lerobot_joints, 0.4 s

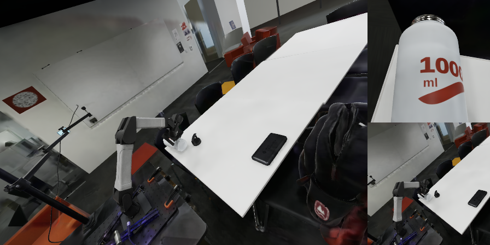R joints 16 134 95 -34 -48 -73, 435 225 84, -2 76 -64, 100 8 6, 74. Camera 190 -600 618, 37 81 -45, 68 -57 -47
{"j1.pos": 15.9, "j2.pos": 134.3, "j3.pos": 94.5, "j4.pos": -33.8, "j5.pos": -47.9, "j6.pos": -72.8, "grip.pos": 100}

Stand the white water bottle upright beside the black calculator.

{"j1.pos": 15.8, "j2.pos": 133.3, "j3.pos": 94.9, "j4.pos": -34.4, "j5.pos": -48.4, "j6.pos": -72.6, "grip.pos": 99}
